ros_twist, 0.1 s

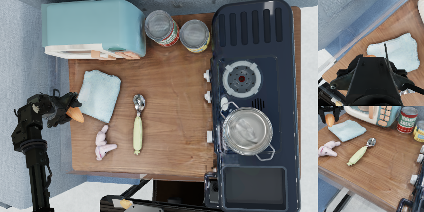R 316 185 57, 0 0 -100, 83 -56 0, 32. Camera 366 -222 750, -3 26 -97, 7 -96 -26

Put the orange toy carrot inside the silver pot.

twist: {linear: {x: 0.000, y: 0.000, z: 0.000}, angular: {x: 0.00, y: 0.00, z: 0.00}}
gripper: {position: 0.000}
